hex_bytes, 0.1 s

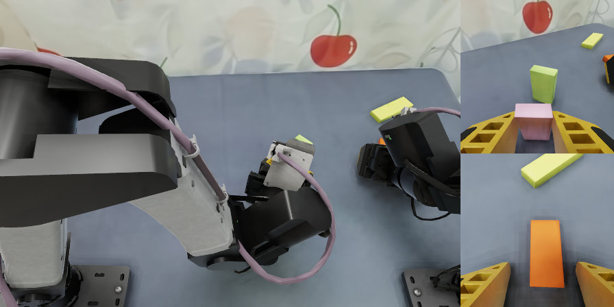R 306 521 337, 14 71 69, 98 0 -20, 62. L 105 485 297, 35 33 88, 93 1 -38, 29. Camera 537, 0 83 56, 100 -1 0

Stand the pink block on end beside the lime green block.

800800800800800800CA87F97FE8047FA7F5803577
